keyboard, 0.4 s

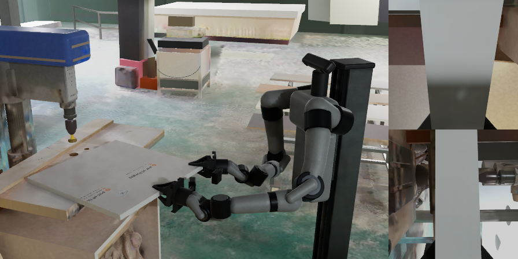R -10 707 1536, -100 0 0, 0 -100 1, 18. L -128 707 1353, -87 1 49, 1 100 -1, 18. Base. Camera 718, 0 34 94, 100 0 0

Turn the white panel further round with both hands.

R> a11 w16 k1 q11 x18 L> d19 r2 w3 q11 x18
